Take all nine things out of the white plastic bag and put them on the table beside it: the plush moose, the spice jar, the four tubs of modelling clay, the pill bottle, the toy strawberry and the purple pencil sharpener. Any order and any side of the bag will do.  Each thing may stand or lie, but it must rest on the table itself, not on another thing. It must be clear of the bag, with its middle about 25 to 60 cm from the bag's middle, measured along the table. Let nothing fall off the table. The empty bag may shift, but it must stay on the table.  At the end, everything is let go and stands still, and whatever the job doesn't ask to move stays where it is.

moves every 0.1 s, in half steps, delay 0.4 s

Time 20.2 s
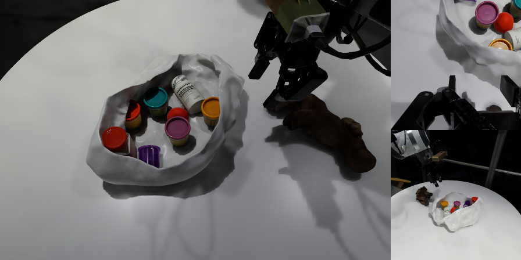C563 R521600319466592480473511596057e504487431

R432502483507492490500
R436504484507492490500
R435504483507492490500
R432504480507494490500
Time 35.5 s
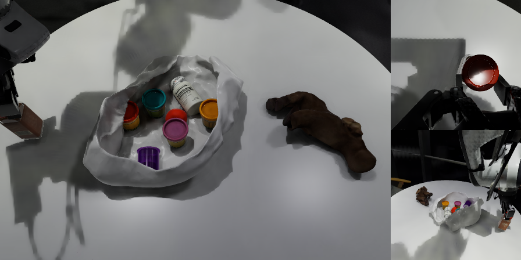C563 R413615322475596488461501592042e456498431

R489508483500500508490
R492508486499500507490
R493504490
R494502494
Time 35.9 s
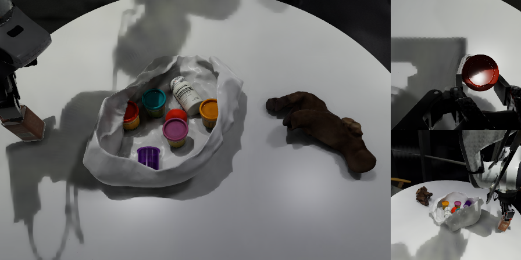C563 R412617321475596488462501592042e456500430

R496500499
hold
hold
hold
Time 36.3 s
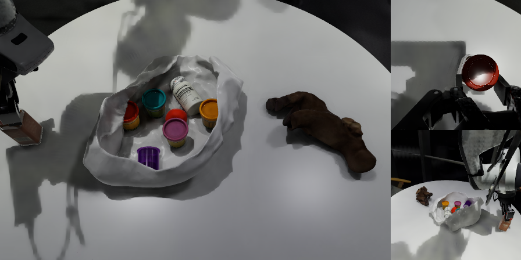C563 R411618320472595488461500592042e457502429

hold
hold
hold
hold
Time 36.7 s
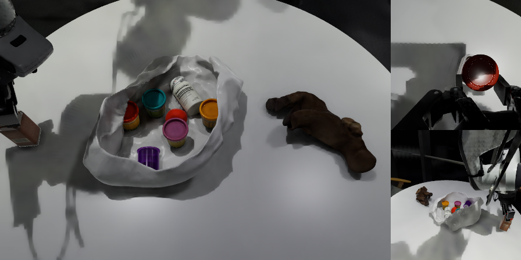C563 R411618319471595488461500592042e457503429

hold
hold
R503498503501500499524
R503498503501500499524
R503498503501500499524
R503498503501500499517
R503498503501500499509
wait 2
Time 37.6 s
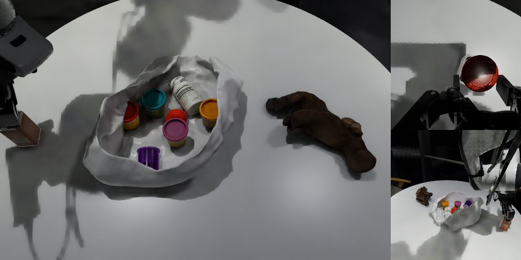C563 R411618319471595488461500592052e457503429

hold
hold
hold
hold
